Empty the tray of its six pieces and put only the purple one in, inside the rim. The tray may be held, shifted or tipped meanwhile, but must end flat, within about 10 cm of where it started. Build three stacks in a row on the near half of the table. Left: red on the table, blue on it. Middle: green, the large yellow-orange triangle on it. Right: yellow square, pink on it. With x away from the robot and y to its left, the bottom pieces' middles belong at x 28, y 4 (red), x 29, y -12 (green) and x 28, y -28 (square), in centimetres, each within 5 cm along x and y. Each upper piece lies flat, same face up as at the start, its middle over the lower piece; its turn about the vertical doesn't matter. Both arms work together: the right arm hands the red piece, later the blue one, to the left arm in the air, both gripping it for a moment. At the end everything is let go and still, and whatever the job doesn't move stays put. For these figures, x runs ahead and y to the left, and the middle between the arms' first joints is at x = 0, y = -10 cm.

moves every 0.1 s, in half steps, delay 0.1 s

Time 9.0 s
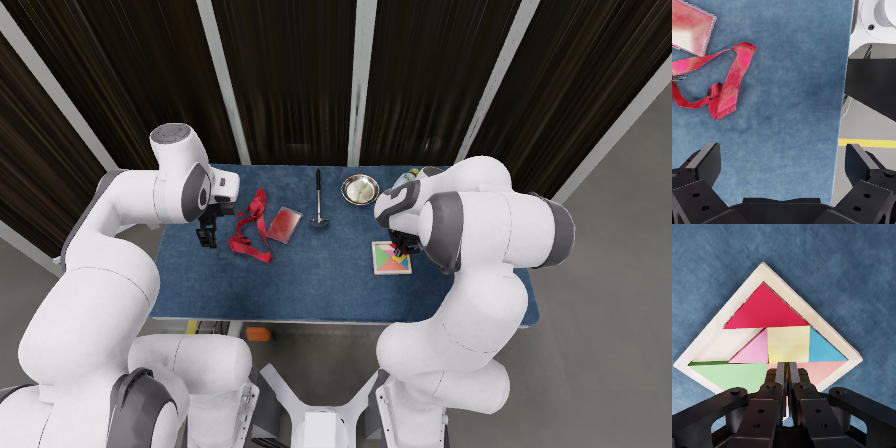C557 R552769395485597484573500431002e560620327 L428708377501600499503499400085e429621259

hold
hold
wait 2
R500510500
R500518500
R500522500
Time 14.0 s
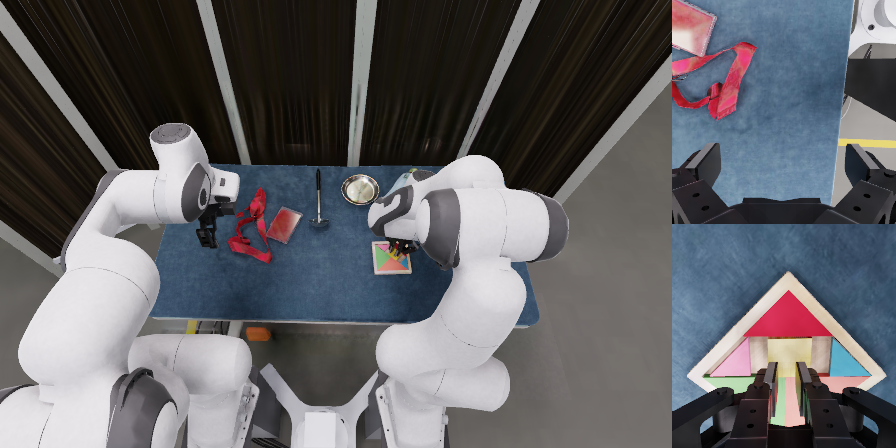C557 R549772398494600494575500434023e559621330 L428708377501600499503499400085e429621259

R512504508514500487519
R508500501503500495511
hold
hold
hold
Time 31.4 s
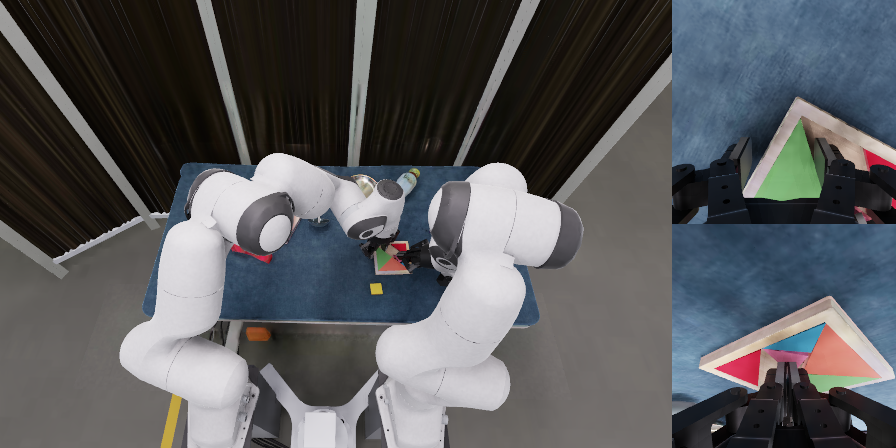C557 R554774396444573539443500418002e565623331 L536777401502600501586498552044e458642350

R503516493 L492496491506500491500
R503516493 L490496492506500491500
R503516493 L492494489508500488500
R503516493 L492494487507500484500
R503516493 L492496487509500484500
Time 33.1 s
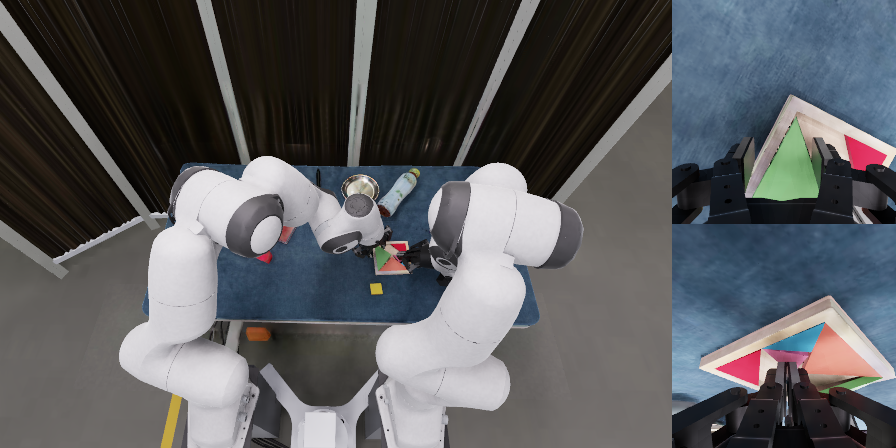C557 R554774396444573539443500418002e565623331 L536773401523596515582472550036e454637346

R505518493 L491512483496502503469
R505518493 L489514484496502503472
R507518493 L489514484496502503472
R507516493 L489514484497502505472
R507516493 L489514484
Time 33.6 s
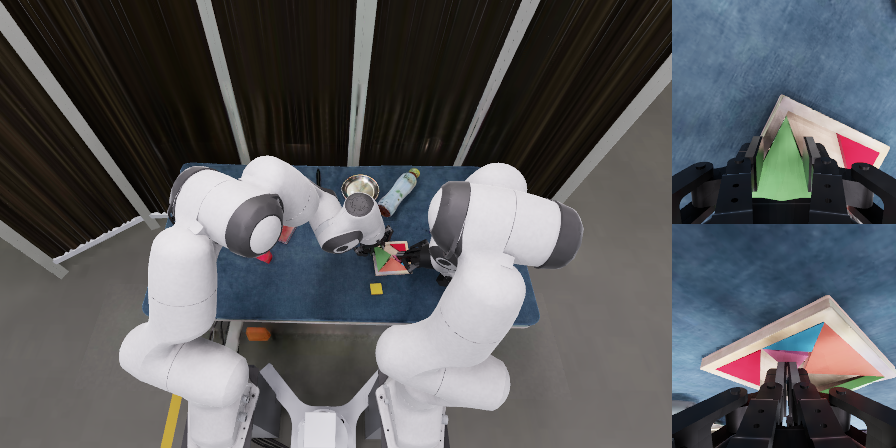C557 R554774396444573539443500418002e565623331 L536772401524596515582472550028e454637346

R507516493 L489514484
R507516493 L489514484
R507516493 L489514484
R507516493 L496510489
R507516493 L503508493
R507516493 L503496493
R507516493 L501484494
R507516493 L501466494
R507516493 L501456494
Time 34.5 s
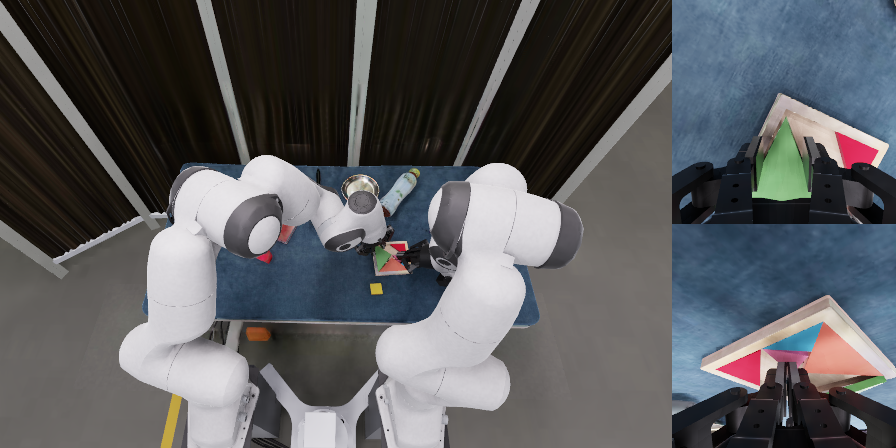C557 R554774396444573539443500418002e565623331 L536770400522597514583474550028e454636345

R507516493 L499472496
R507516493 L499494496
R507516493 L500506498
R507516493 L502504500
R507516493
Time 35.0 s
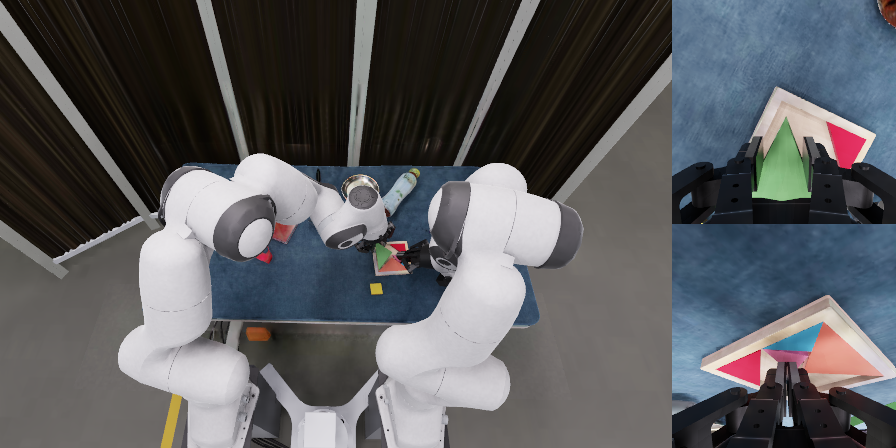C557 R554774396444573539443500418002e565623331 L536766400522597514583474550028e452633343

R507516493
R507516493
R507516493
R507516493
R507516493
R507516493
R507516493
R507500493 L481494487497510505490
R507482493 L465490474494522509490
R505480493494492487499 L444490461492524512490
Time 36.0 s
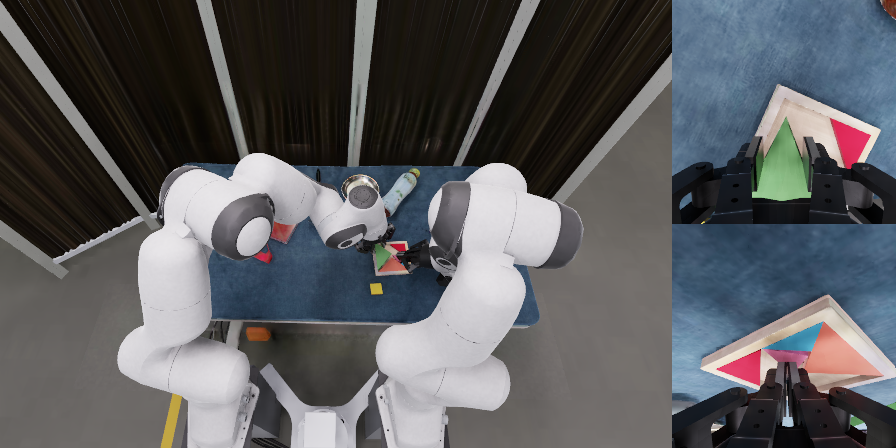C557 R554773396444574539443500418002e565622331 L535766398520597511586477545028e450632343

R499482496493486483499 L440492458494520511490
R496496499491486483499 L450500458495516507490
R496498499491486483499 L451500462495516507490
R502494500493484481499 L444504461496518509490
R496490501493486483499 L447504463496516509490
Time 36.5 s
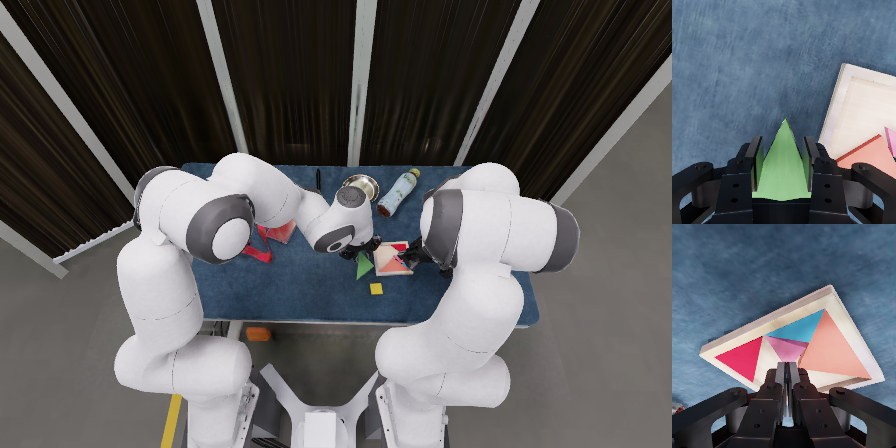C557 R555771395452583528454503411002e561620327 L521766389513599503595487530023e444627338

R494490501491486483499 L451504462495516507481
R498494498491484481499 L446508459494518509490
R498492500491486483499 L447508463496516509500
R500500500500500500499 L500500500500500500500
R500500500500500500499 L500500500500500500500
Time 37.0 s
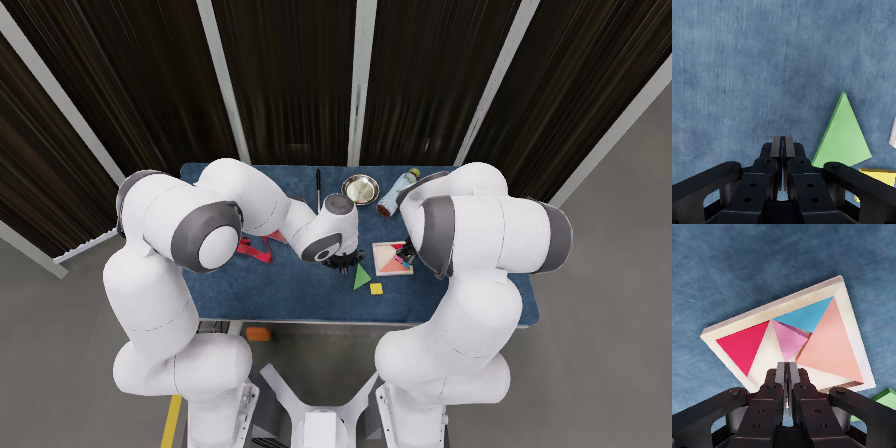C557 R553769396461590517465503406002e557619325 L509767380506600498598494517002e441624333

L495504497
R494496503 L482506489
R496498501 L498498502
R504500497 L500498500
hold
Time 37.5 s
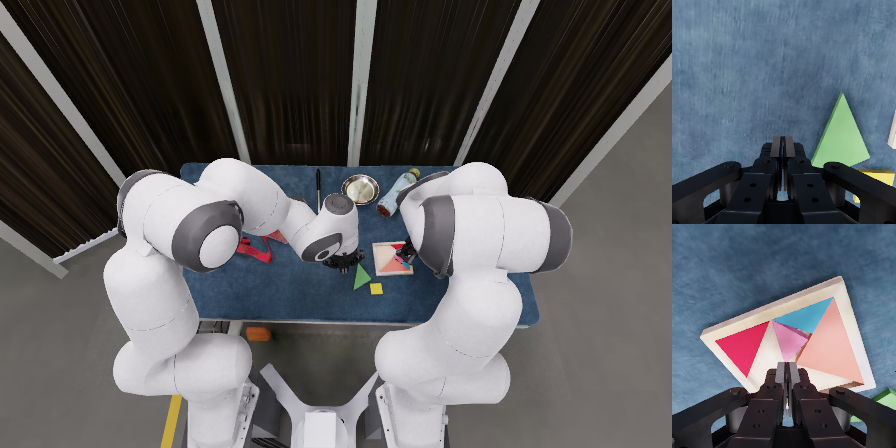C557 R553770396461591517465503406002e557619325 L509768380506600497599494516002e441624333

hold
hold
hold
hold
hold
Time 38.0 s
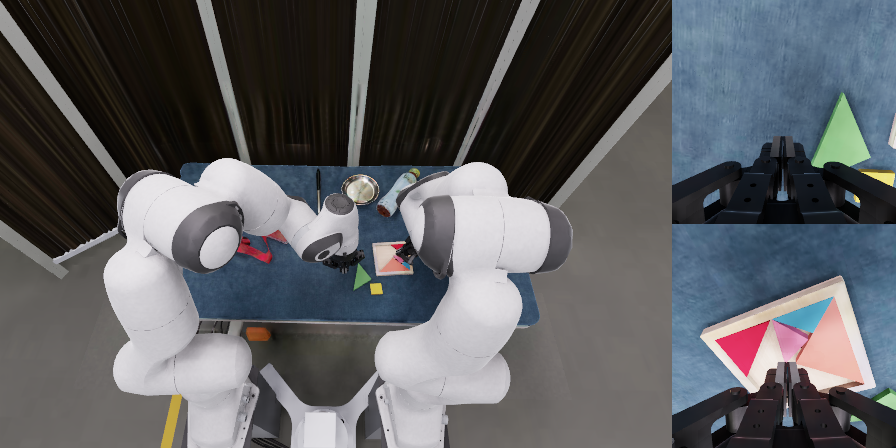C557 R553769396461591517466503406002e557619325 L509768380506600497599494516002e441624333

L514496498502512502540
L530492497503526504540
L546498496503526506540
L544506498501518504540
L536516498500514502540
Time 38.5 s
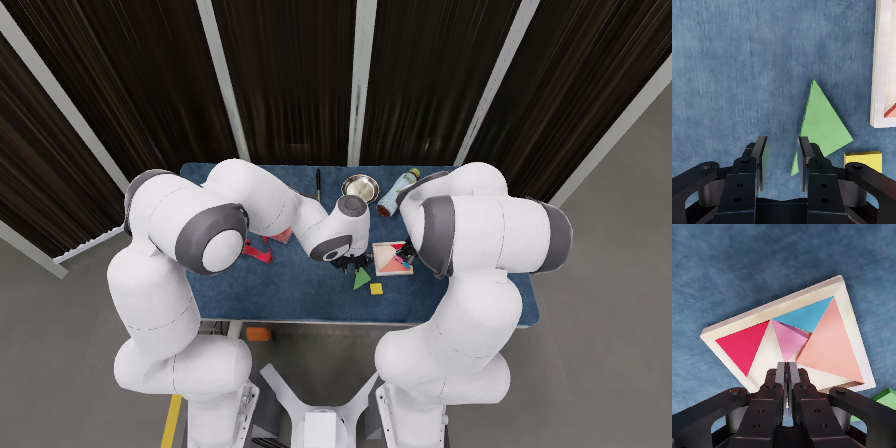C557 R553769396461590517466503406002e557619325 L516767379503600499600497501026e443624333

L527512501500512502533
L515504503502506502525
L513506502500506502516
L508512501500510502508
L514514500500510502500
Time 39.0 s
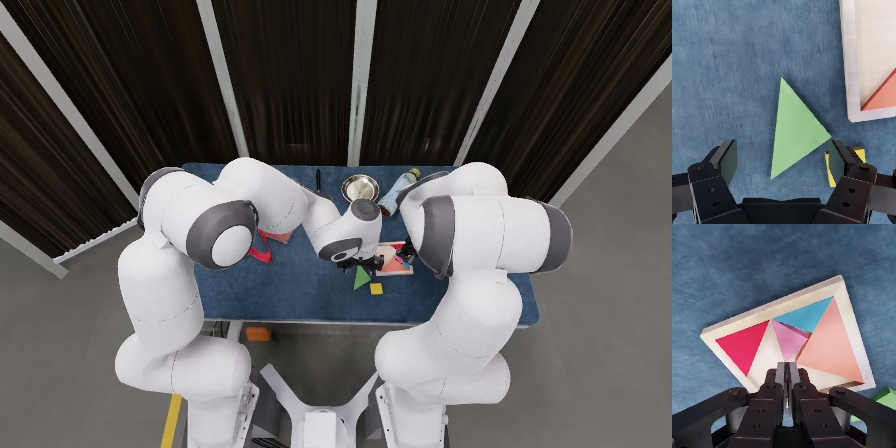C557 R553769396461590517466503406002e557619325 L521769378501600499600499490064e446627337

L514514501502510502500
L513512502502508502500
L513512502500508502500
L509508503500506500500
L505504503
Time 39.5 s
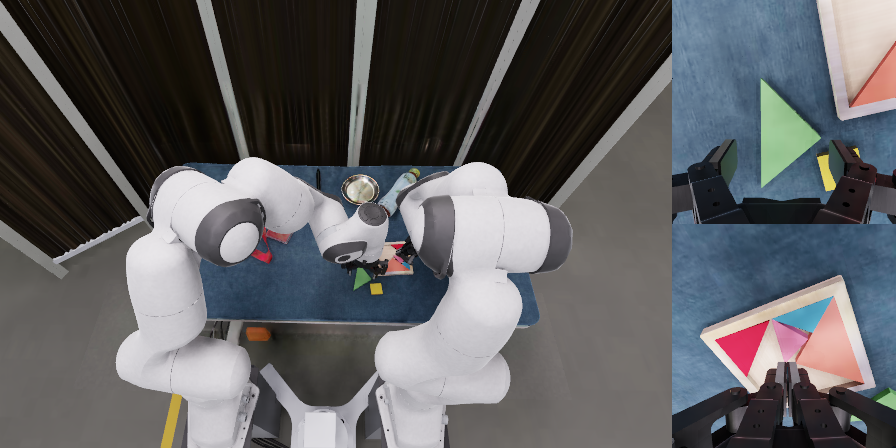C557 R553769396461590517466503406002e557619325 L523771378500600500599500484064e448629339

hold
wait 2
L502510502
L504518501
L506516501
L506512501
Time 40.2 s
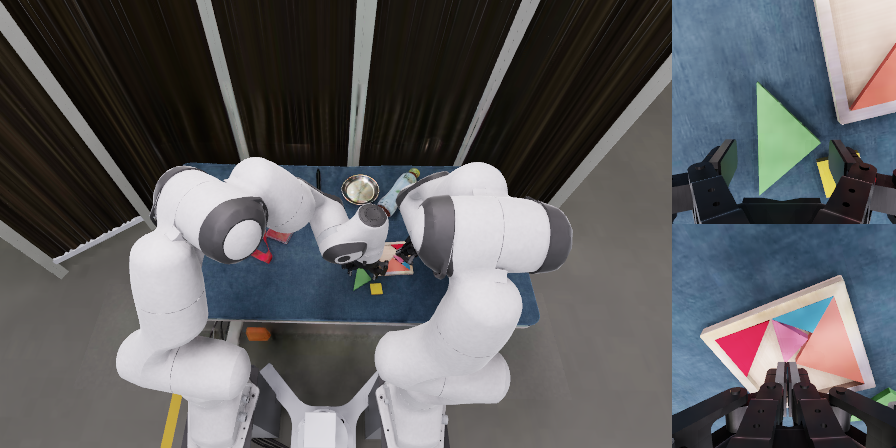C557 R553769396461590517466503406002e557619325 L524773378500600500598500483064e449631341

L502510502
L500516500
L502514502
L502510502
L502508502
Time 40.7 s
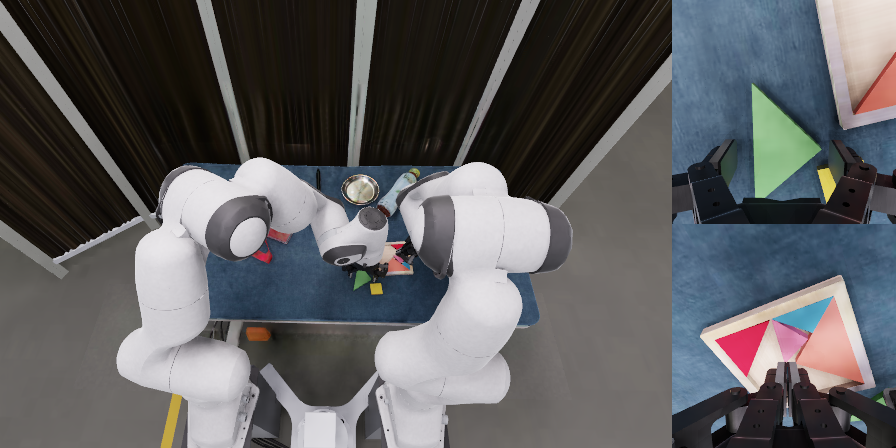C557 R553769396461590517466503406002e557619325 L524776378500600500598500483064e450632343

L502506500
L504504501
hold
hold
hold
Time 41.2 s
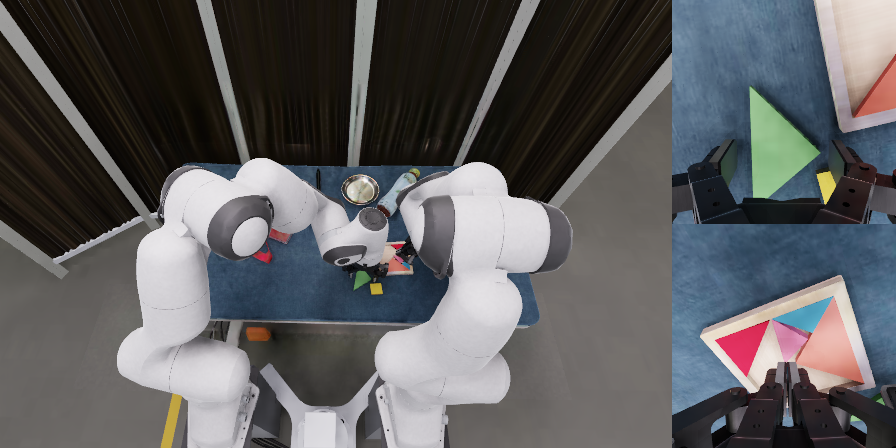C557 R553769396461590517466503406002e557619325 L524777379500600500598500483064e451633343

hold
hold
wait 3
L500500500500500500460
L500500500500500500460
L500500500500500500460
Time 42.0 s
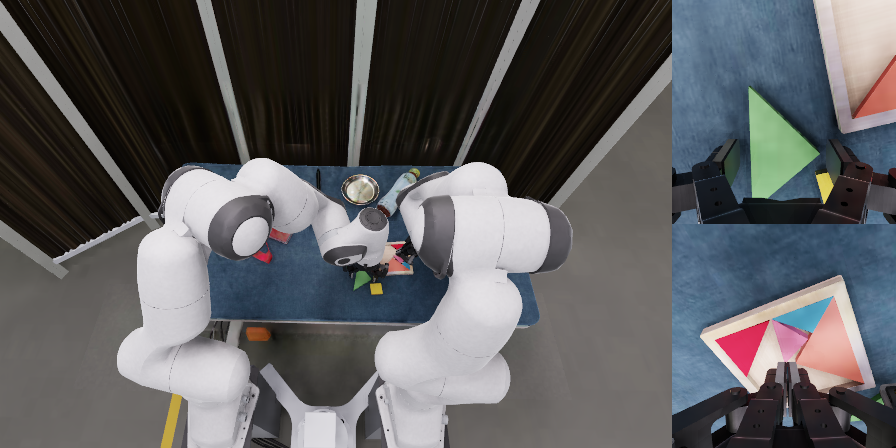C557 R553769396461590517466503406002e557619325 L525777379500600500598500483055e451633343

L500500500500500500460
L498500498500500500460
L498500498500500500460
L498500498500500500460
L498500498
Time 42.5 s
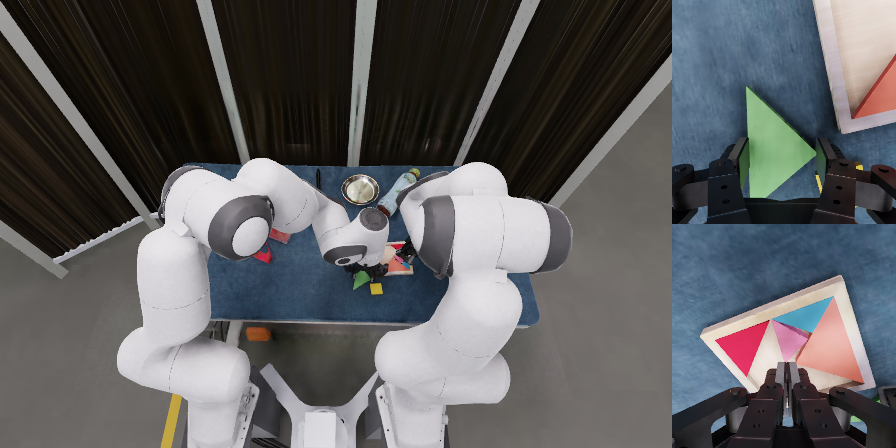C557 R553769396461591517466503406002e557619325 L524777378500600500598500483045e450632342

L498500498
L498500498
L500500500
L500490500
L500478500
L484462493
L469454485
L449466475
L442480470
L441488468
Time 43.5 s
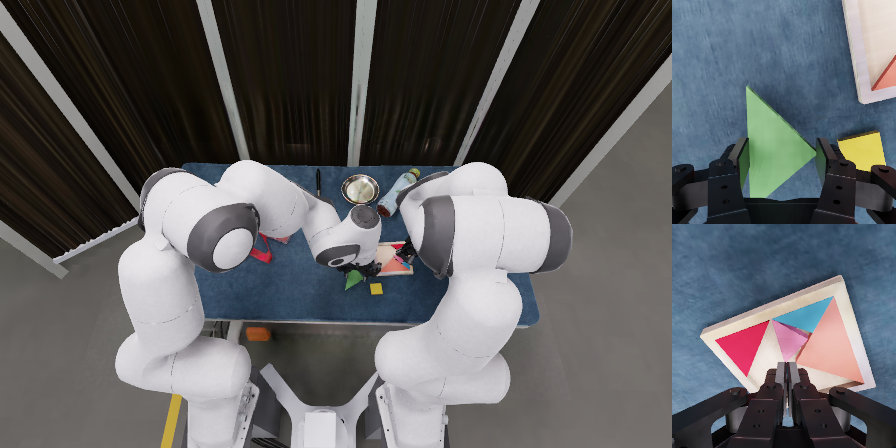C557 R553769396461591517466503406002e557619325 L517770375499600500599501483045e446626334

R500498500497494492499 L442494470
R500498498493488485499 L446500473
R498498498491488483499 L455506476
R500498498494492489499 L469502483
R504498497494490489499 L478506490
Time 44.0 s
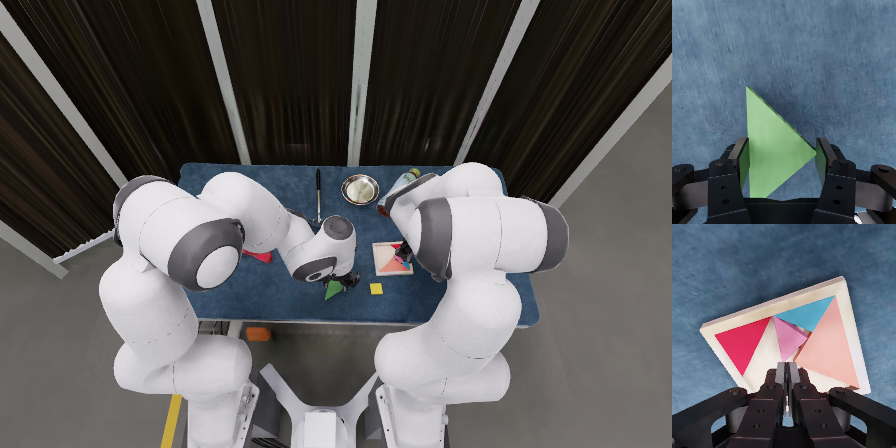C557 R552769396469594511473502404002e556619324 L502771367500600500599500483045e443621326

R502498498494490487499 L484512493
R498498498494490487499 L487518494
R500498498496492491499 L491514497
R506498499497494492499 L496510499
R504498499 L500510500
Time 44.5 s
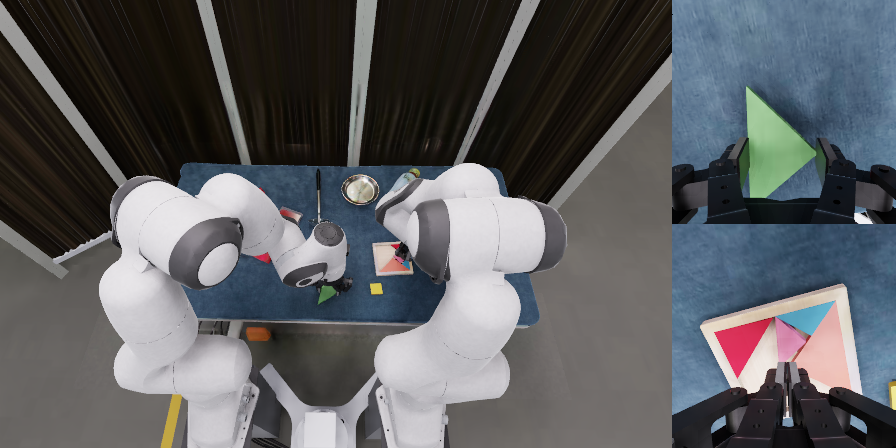C557 R553769396477597505481500402002e555619324 L498774365500600500599500483045e442621326

L504512501
L504512501
L505508505
L505508505
L505504503
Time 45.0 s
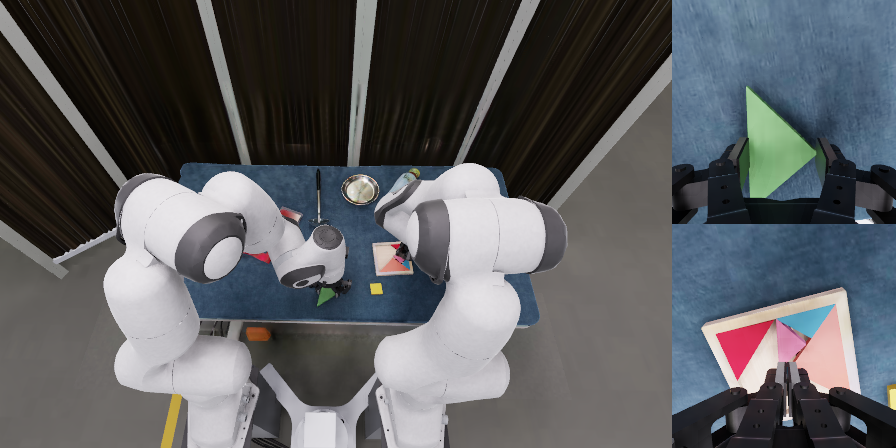C557 R553769396478597504482500402002e555618323 L497776365500600500598500483045e443622329

L505502503
L503498504
L503498504
L505498503
L505498503
L503498504
hold
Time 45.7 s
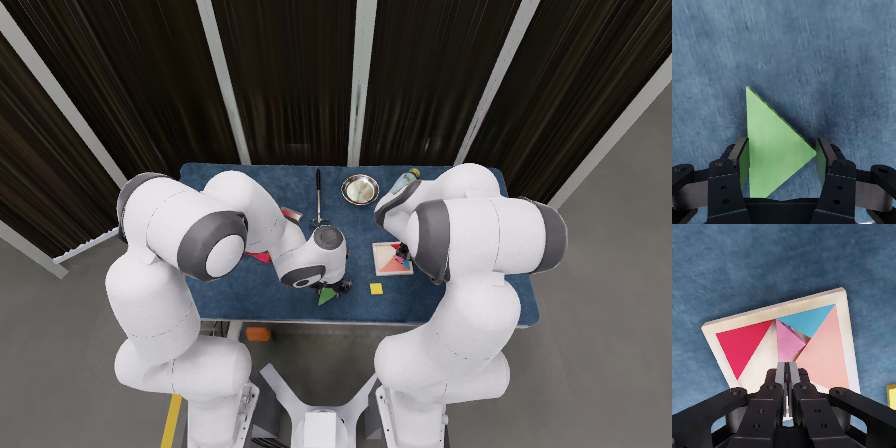C557 R553769396478597504482500402002e555619323 L498777365500600500598500483045e443622330

hold
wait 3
R498514500 L500500500500500500519
R498528500 L500500500500500500519
R500530502 L500500500500500500519
R501522504 L500500500500500500513
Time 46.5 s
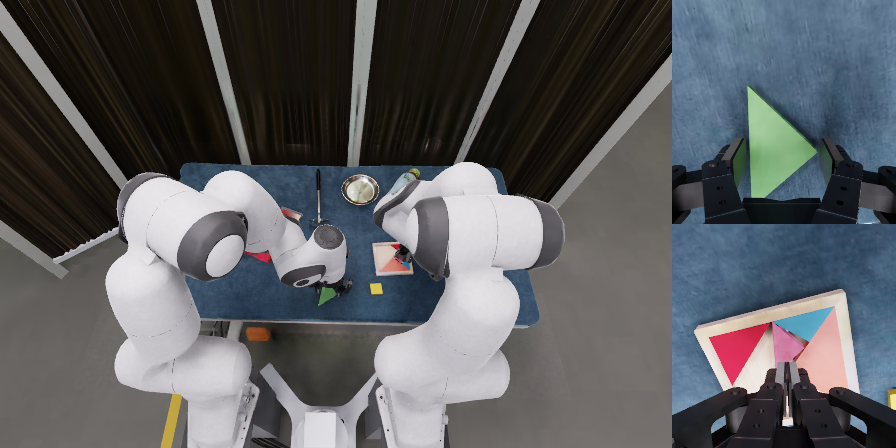C557 R553772395478597504482500402002e555619325 L498777366500600500598500483056e443622329

R501508504 L500486500
R500508502 L500472500
R500510502 L489470504509512492500
R500510502 L478480504516522485500
R493506507 L465486506517526481464
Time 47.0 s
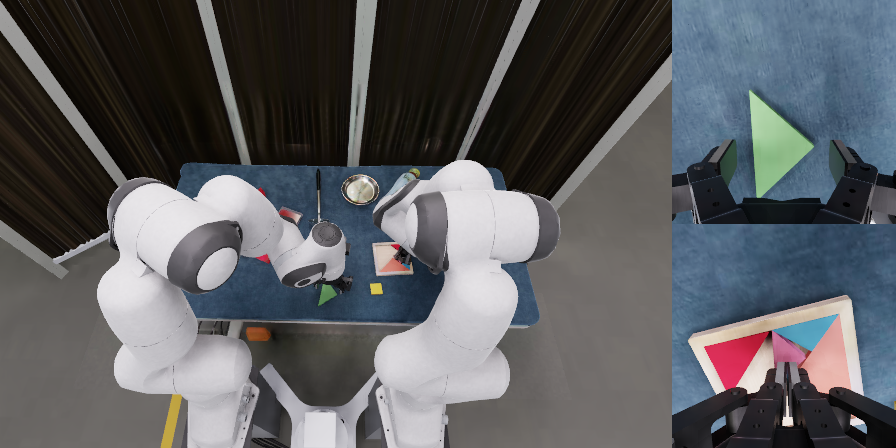C557 R553774395478597504482500402002e555621329 L498772367504600504597498477064e442620324

R490504510500498500499 L458480514517526483464
R486504513500496500499 L467472532519526482468
R486504513500496500499 L476474535519526482477
R486504513500496500499 L482476548517526483486
R486504513 L483474554517526483495
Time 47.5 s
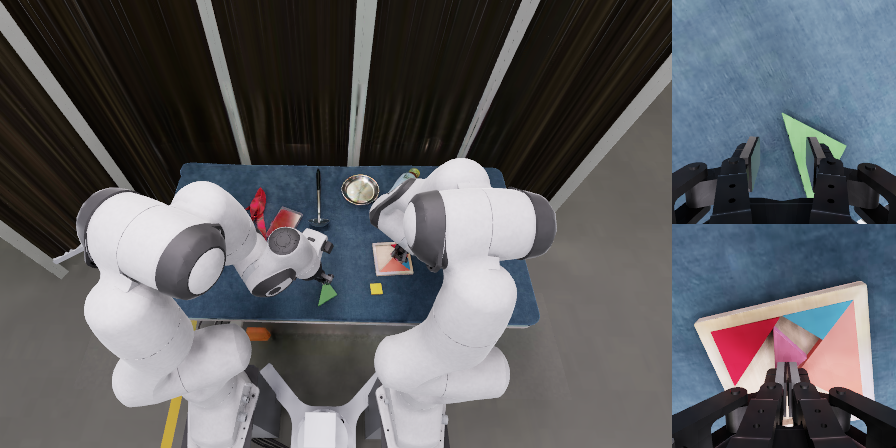C557 R550774398478597504485500401002e555621330 L490766374522596518587489452031e435618320

R486504511498496500499 L479474551515526481500
R486504511 L474474545517528481500
R486504511500496500499 L464474539517528481500
R486504511 L462472535517526481500
R485504509500496498499 L458472526515526481500
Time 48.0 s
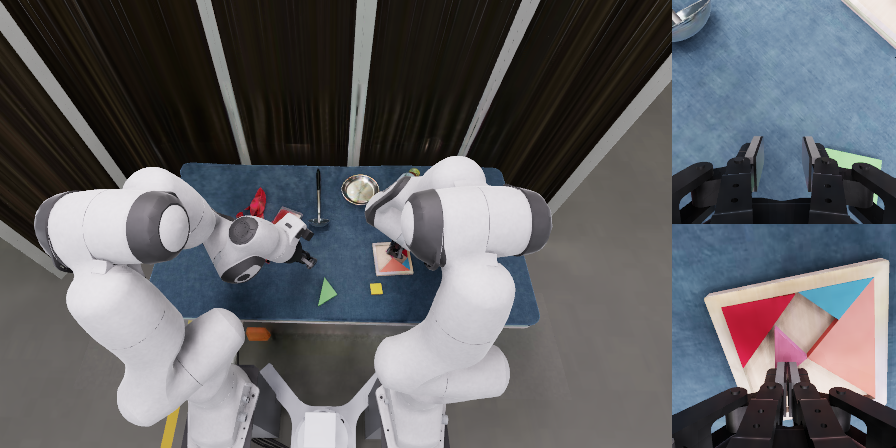C557 R546774400477597503489500401002e554622332 L481758387544586525569486429028e410625325

R485504509 L456470524517528481500
R483504507500498500499 L455470512517528481500e237634435
R485504505 L455466510519528480500
R484504501 L459466495519530480500e302678359
R482504499500498500499 L463466486519530480500e371666357
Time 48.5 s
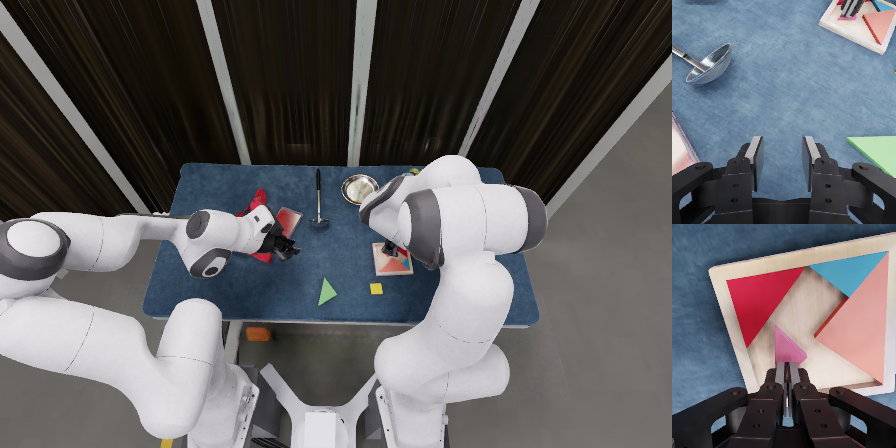C557 R542774401477597502491500400002e553622332 L470751391563574525547489412028e366651311

R481504497 L467466484517528483500
R483504495 L470466479517528483500
R491504496 L482476467515526483500
R496504499 L489488463514520485500
L498496466510516488500
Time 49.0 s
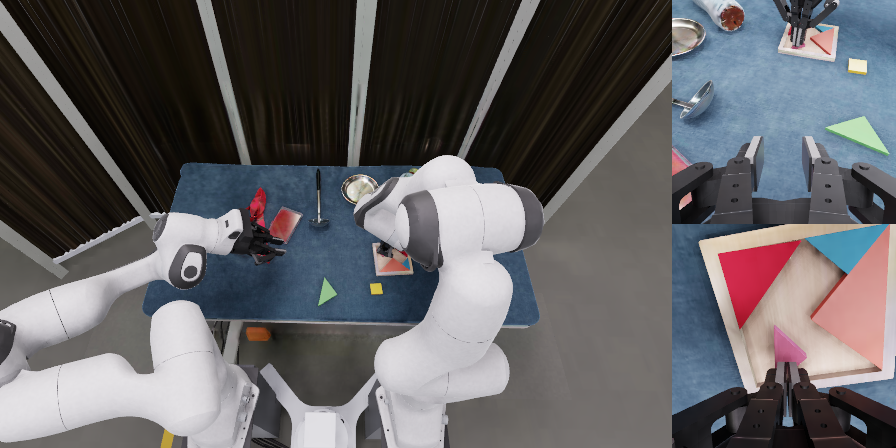C557 R539774401477597502491500400002e552622332 L463745386577561519526497404028e349681284

L501496484505508493500
R500494498
R500488498
R500486498
R506490499498498486532
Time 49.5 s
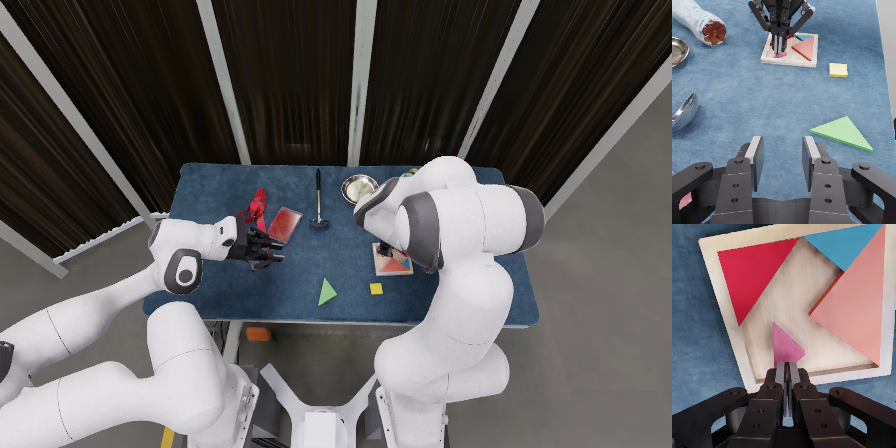C557 R539773401477597502491500400002e552622331 L463744382580557517521499402028e350687277

R514494498497496474532
R513498496498496466529
R517500495499496470520
R516502497498498480511
R511500502501500492500
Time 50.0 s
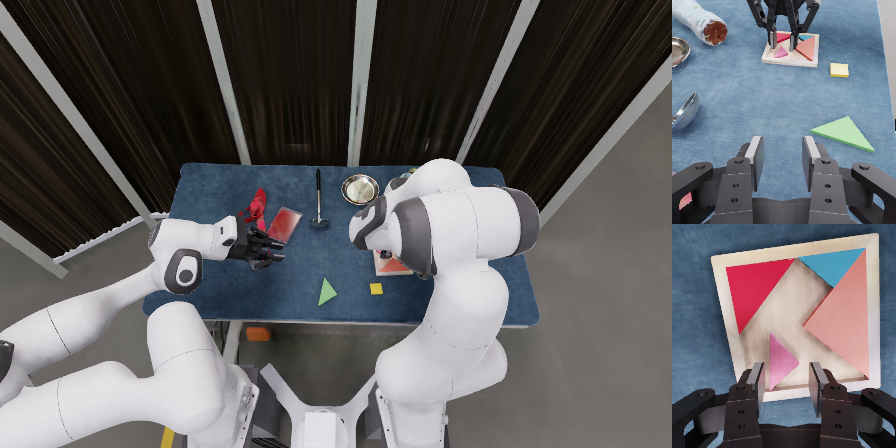C557 R541772399498600500495500400033e549621329 L463744382580557517521500402028e350687277

hold
hold
hold
hold
R498506502
R498512502500502500500
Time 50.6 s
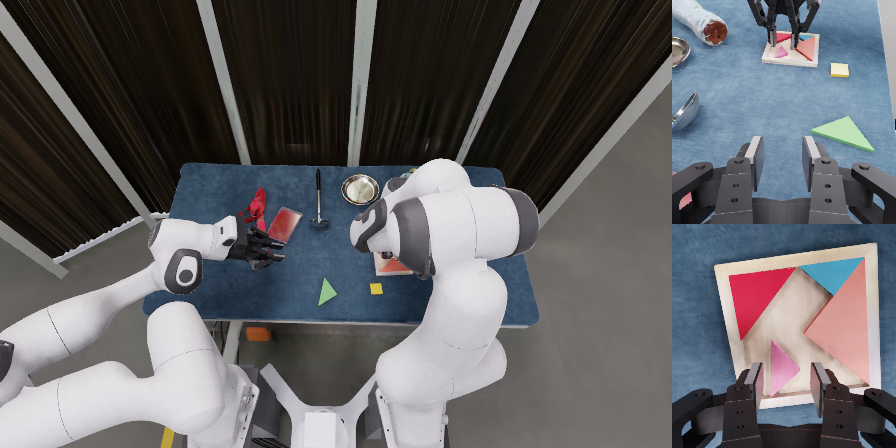C557 R542772400500600500495500400034e548621329 L463744382580557517521500402028e350687277

R496518503
R496514503500504500500
R496510501
R498510500
R500508500
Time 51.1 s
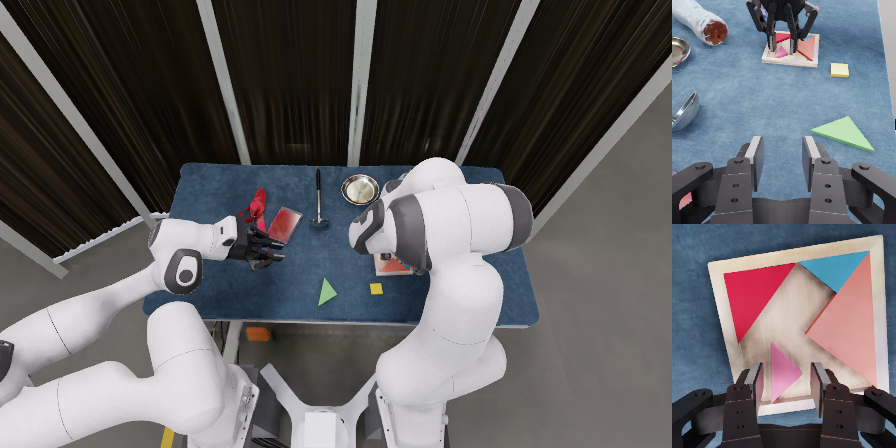C557 R542775400500600500493500400034e547622331 L463744382580557517521500402028e350687277

R498504502
hold
hold
hold
hold
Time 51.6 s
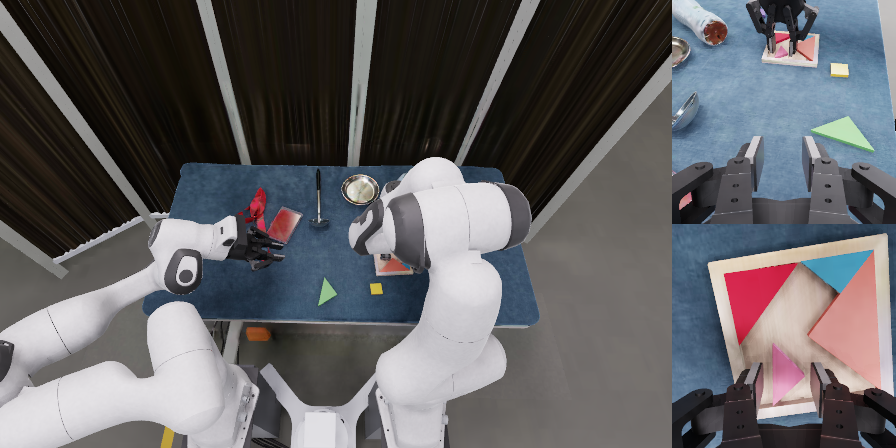C557 R542776400500600500492500400034e547623332 L463744382580557517521500402028e350687277

hold
R500500500500500500466
R502500500500500500466
R500500500500500500470
R500500500500500500479
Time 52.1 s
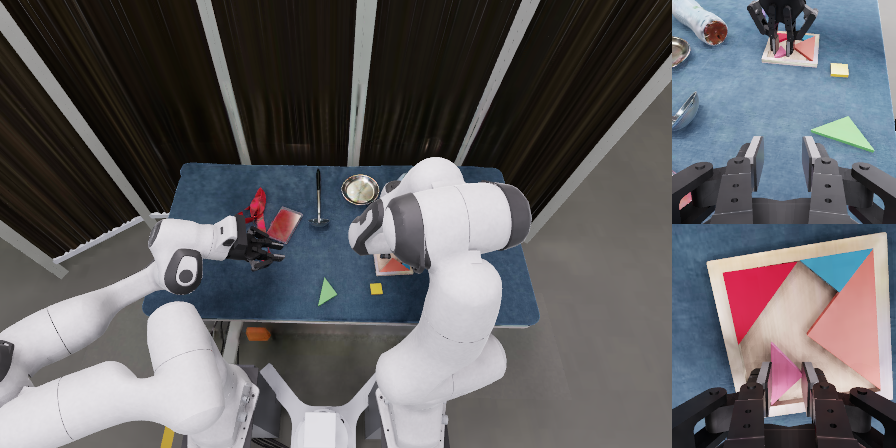C557 R542776400500600500492500400021e548622331 L463744382580557517521500402028e350687277

R500500498500500500479
R500500500500500500479
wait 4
R500490500
R500478500
R498464486500510500490
R497458474500520500490
R489466449500520500490
R485474438500518498490
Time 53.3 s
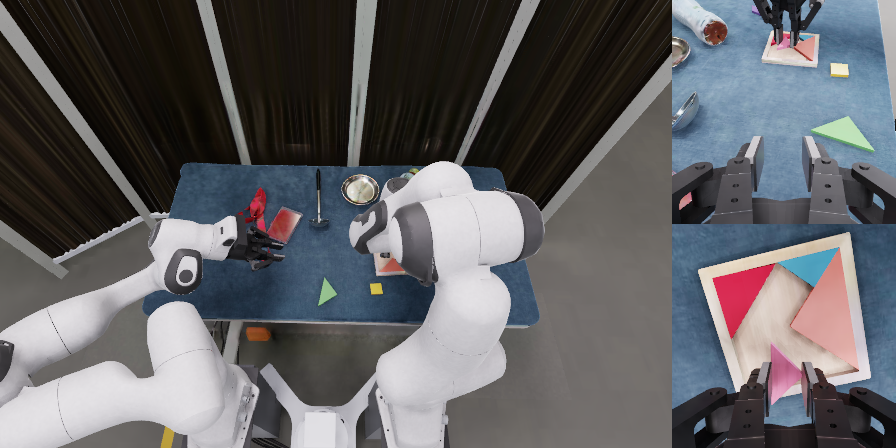C557 R540768395499600500482500402021e549619323 L463744382580557517521500402028e350687277

R488484445500514498490
R489490447500514498490
R488496443500518500490
R486498444500514500490
R481504451502514500490
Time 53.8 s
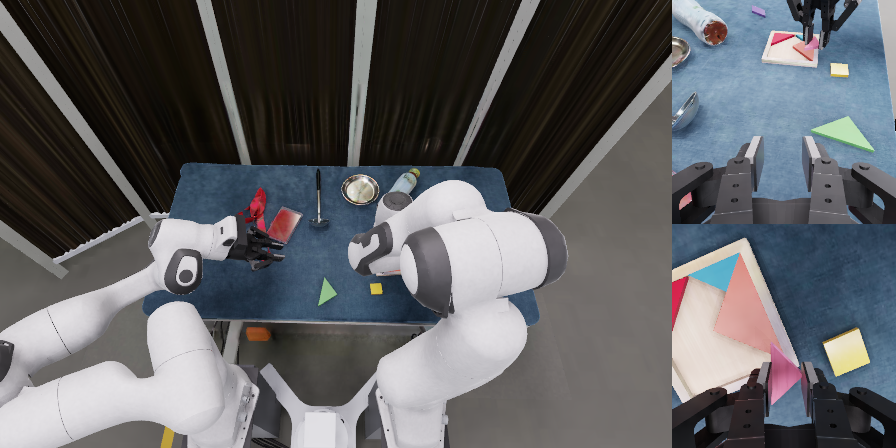C557 R537766381500600499469499405021e551615312 L463744382580557517521500402028e350687277

R484510458502518500490
R483514462502514500490
R490514469502512500490
R496514478500512500490
R499516482500510500490
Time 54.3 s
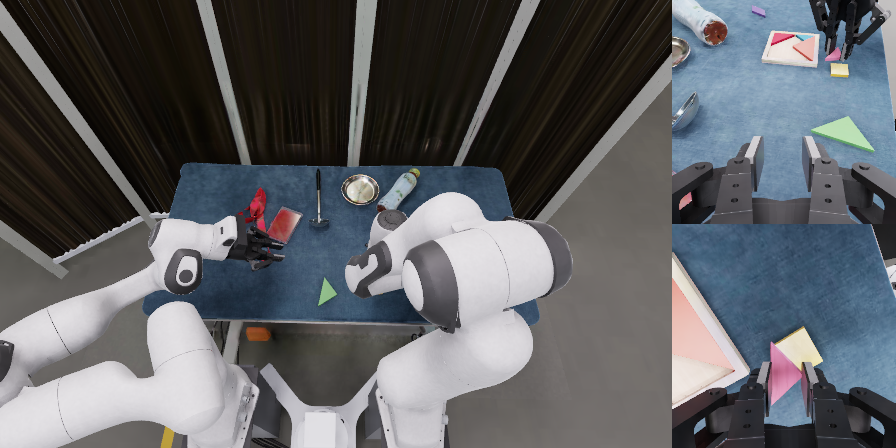C557 R534769371500600499456500410021e551614308 L463744382580557517521500402028e350687277

R498516486500508500490
R498512488502506500490
R497506494
R500508498
R500512502
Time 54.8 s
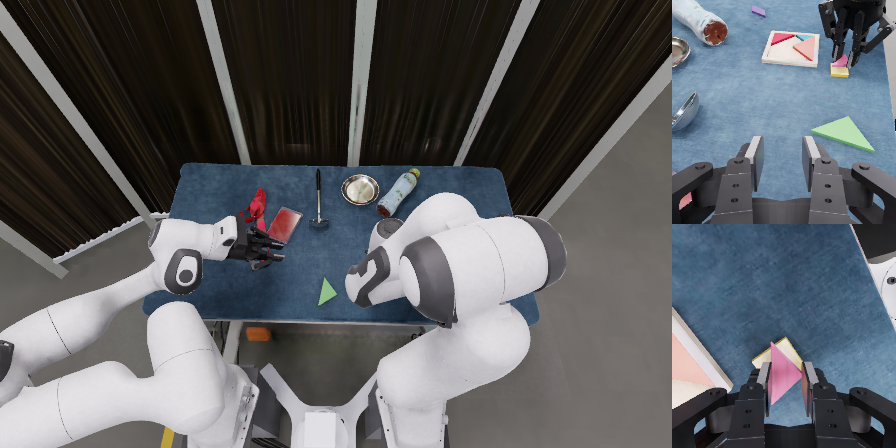C557 R534772368500600500452500413021e550615311 L463744382580557517521500402028e350687277

R498514502
R498512502
R498508502
R498504502
hold
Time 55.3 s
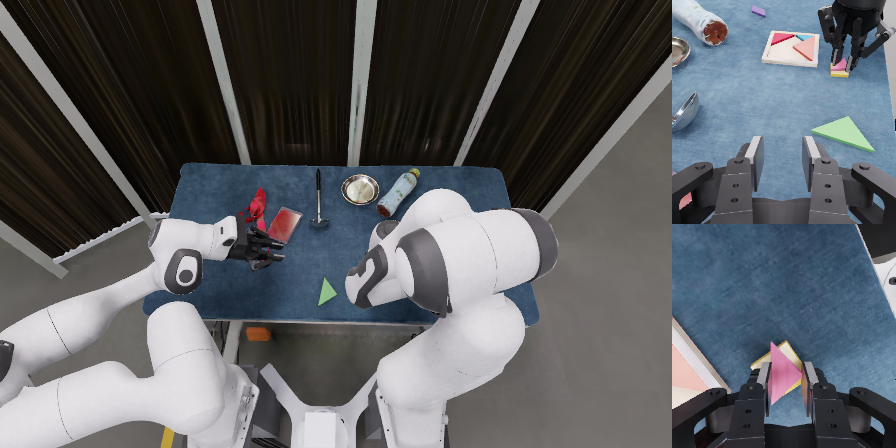C557 R534774368500600500451500413021e549616314 L463744382580557517521500402028e350687277

hold
hold
hold
R500502500500502500516
R500502500500502500516
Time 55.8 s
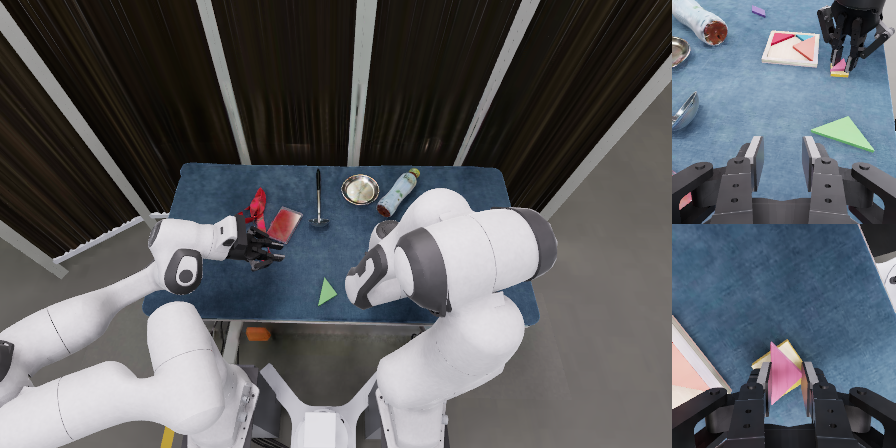C557 R534774368500600500451500413021e549616314 L463744382580557517521500402028e350687277

R500500500500500500516
R498500500500500500508
hold
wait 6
R500488500
R500476500
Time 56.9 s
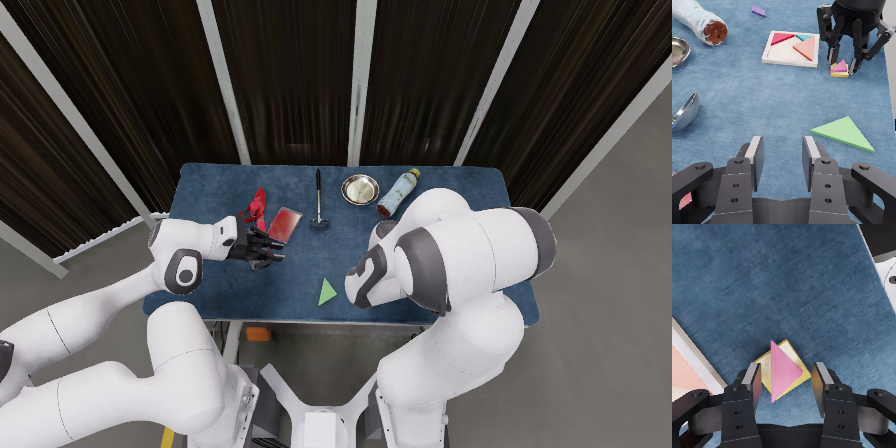C557 R534774368500600500451500413037e549616314 L463744382580557517521500402028e350687277

R510462521500508500500
R519458539500516500500
R535468557500518500463
R541480558500516498463
R538490544500512498467
